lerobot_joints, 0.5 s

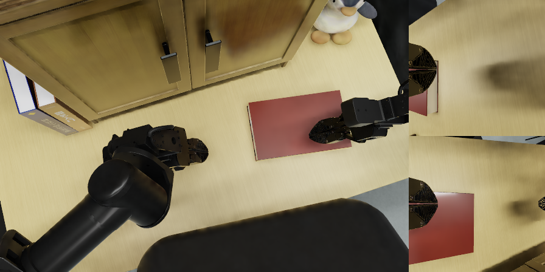R joints 51 -80 -4 -117 -17 5 33, 215 -282 143, 8 54 -84, 99 -16 -1, 0. L joints -18 32 -61 -121 154 -53 64, 258 -12 141, -8 -46 -88, 99 -16 0, 0. Camera 147 16 969, 17 -5 -98, -30 -95 0
{"right_j1.pos": 51.1, "right_j2.pos": -79.8, "right_j3.pos": -4.1, "right_j4.pos": -117.2, "right_j5.pos": -17.2, "right_j6.pos": 4.7, "right_j7.pos": 32.7, "right_grip.pos": 0, "left_j1.pos": -18.4, "left_j2.pos": 32.2, "left_j3.pos": -60.7, "left_j4.pos": -120.9, "left_j5.pos": 154.4, "left_j6.pos": -52.7, "left_j7.pos": 63.7, "left_grip.pos": 0}

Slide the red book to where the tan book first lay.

{"right_j1.pos": 36.8, "right_j2.pos": -76.3, "right_j3.pos": 5.8, "right_j4.pos": -113.2, "right_j5.pos": -16.3, "right_j6.pos": 4.8, "right_j7.pos": 37.5, "right_grip.pos": 0, "left_j1.pos": -20.3, "left_j2.pos": 29.4, "left_j3.pos": -58.7, "left_j4.pos": -115.7, "left_j5.pos": 154.4, "left_j6.pos": -49.6, "left_j7.pos": 65.6, "left_grip.pos": 0}
